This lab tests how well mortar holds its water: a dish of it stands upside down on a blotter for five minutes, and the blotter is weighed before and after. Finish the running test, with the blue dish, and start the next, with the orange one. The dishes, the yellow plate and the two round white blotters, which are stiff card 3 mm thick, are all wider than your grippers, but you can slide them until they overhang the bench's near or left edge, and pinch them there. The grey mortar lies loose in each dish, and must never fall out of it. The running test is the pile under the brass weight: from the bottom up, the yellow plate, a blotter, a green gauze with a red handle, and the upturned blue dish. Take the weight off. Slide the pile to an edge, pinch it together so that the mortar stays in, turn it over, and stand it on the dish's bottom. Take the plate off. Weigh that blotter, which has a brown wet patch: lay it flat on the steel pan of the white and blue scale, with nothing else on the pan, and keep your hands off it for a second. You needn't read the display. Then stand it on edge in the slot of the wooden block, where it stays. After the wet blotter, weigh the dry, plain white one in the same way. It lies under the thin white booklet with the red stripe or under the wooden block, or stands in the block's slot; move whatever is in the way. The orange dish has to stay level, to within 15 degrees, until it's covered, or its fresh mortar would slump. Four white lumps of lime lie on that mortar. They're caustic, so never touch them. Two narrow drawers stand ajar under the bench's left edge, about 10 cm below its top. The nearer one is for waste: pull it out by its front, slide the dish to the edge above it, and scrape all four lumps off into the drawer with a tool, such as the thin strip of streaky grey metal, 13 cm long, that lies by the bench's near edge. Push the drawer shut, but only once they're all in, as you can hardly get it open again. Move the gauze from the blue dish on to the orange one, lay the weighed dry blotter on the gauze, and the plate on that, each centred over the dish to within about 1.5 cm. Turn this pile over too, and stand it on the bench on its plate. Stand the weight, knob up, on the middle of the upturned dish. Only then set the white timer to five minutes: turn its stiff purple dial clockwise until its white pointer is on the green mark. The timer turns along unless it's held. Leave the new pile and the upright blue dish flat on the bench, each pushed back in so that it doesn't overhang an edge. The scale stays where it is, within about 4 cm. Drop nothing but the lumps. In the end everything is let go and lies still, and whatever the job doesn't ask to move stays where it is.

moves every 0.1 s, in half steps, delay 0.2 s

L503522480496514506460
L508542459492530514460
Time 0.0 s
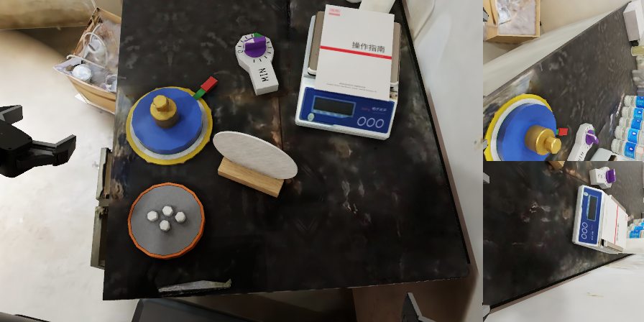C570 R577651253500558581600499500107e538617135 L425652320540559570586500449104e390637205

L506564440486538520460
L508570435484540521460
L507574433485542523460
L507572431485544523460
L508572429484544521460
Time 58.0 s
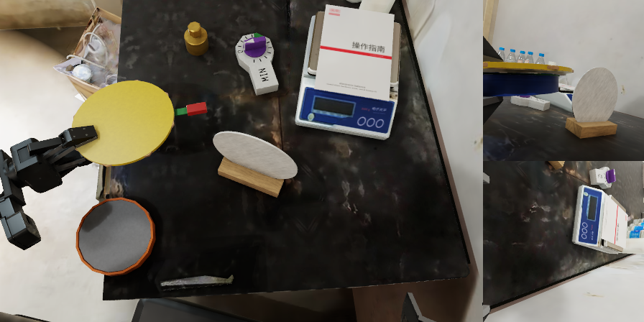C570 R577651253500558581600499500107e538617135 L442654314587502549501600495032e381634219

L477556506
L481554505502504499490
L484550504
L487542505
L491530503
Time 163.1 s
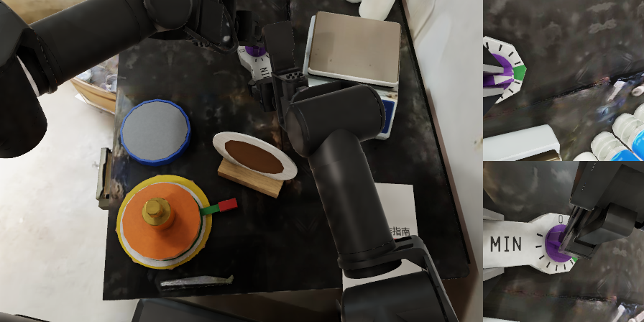C570 R518678358483572567597499525048e549631244 L512669377542582539590467472016e438595297

R495500498 L491504505
R495500498 L493506505
R495500498 L493506505
R495500498 L491504505
R495500498 L491504505
R495500498 L491506505
R495500498 L491506505
R495500498 L493504505504504505490
R495500498 L496504506509508507490
R495500498 L496502508509510507490
R493500498 L498502507509510507490
R493500498 L496502506507506506490
R492502496 L496502506
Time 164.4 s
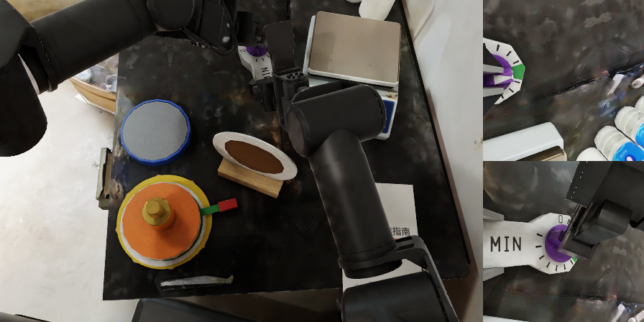C570 R518678358484572567597499525048e549631244 L513669377542582540589471464016e438594297

R490502497 L496502506
R490500497 L496502506
R492500496 L496502506
R492502496 L496502506
R490502497 L496502506
R490500497 L496502506
R490500497 L496502506
R490502497 L496502506
R490502497 L496502506
R490502497 L496502506
R490502497 L496502506
R490500497 L496502506503498501525
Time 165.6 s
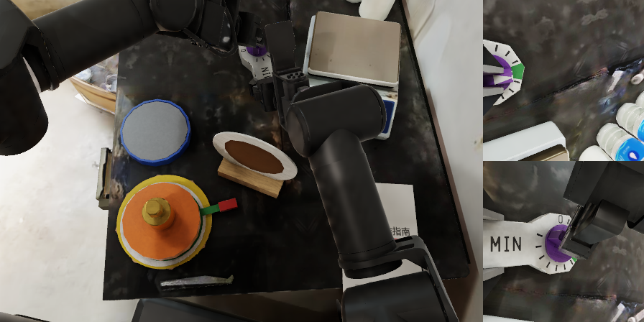C570 R518678358484572567597499525048e549631244 L513669377542582540589473462016e439594297

R490500497 L495502504503498501525
R495502498 L496504501500500500520
R504500500 L496504500500500500506
R504500500 L496504500
R505500502 L497504499
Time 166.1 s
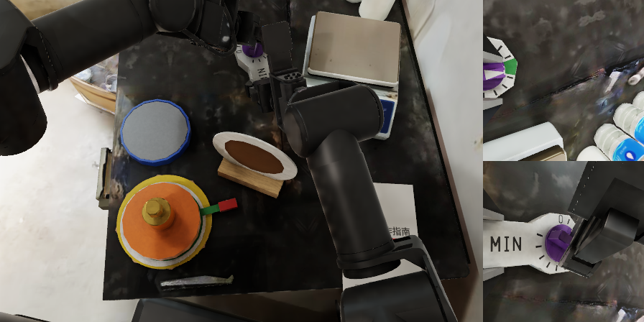C570 R516678357482572567596500526048e549631244 L513669378542581541589473462039e439594297

R505500502 L498504501
R505500502 L498504501
R505500502500500500521 L498504501
R505500502500500500521
R504500500500502500518
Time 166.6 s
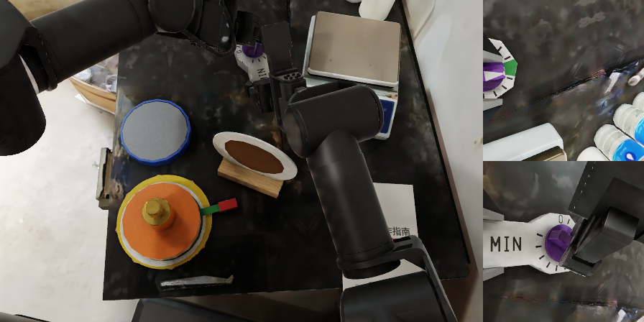C570 R516678357482572567596500527056e549631244 L512669378542581541589473463040e438594297

R504500500500502500505 L499504498
R505500502 L499504498
R504500500
R504500500
R504474500504500500500 L487476488
R504450500 L476450477
R508432504507502502500 L467424474509498495500
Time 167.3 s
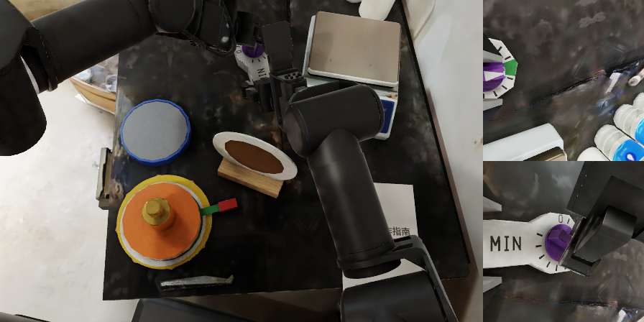C570 R516677357481572567596500527067e549631244 L511669376541582541589474463040e434594297

R507424506509502501500 L469416469514496493500
R507436506509502501500e525488505 L473434467512498493500
R506452504506502500500e528486507 L483454472511500494500
R512476504 L491478486505500496500
R505490502 L496494495
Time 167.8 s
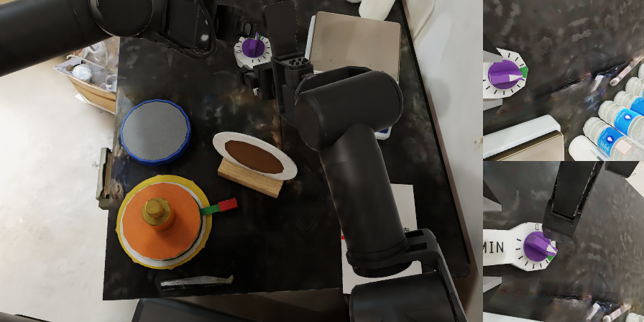C570 R516662357480568571596500526067e552630244 L504653370543576549589474463040e414592297

R506500500
R507500502
R504500500
hold
hold
